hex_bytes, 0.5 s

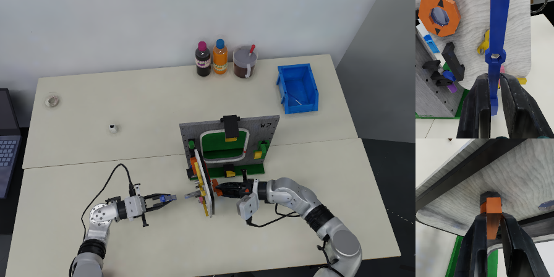R 16 830 250, -95 30 12, -18 -79 59, 11. L -129 837 228, 94 17 29, 24 27 -93, 10. Camera 1017, -2 90 44, 100 2 0

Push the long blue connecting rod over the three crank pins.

800800800800800800FFF7517CE9A87C877C632FFF
